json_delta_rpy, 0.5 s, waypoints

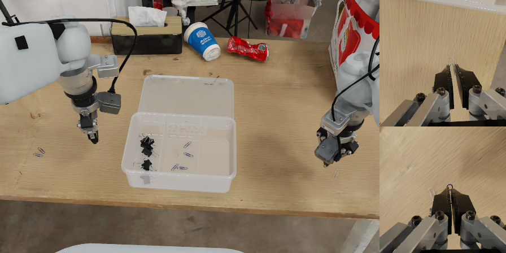R 607 -346 58, 7 -6 -100, 66 75 1, 6. L 615 226 109, 4 1 -100, -98 -20 -4, 6. Camera 8 -15 865, 66 1 -75, 4 -100 1

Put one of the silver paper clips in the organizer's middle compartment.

{"right": {"position": {"x": 2.1, "y": 49.9, "z": 16.6}, "rotation": {"roll": 0.3, "pitch": -1.7, "yaw": 0.4}, "grip": 0.00}, "left": {"position": {"x": 20.3, "y": -194.1, "z": 7.5}, "rotation": {"roll": 1.2, "pitch": -3.0, "yaw": -19.1}, "grip": 0.00}}
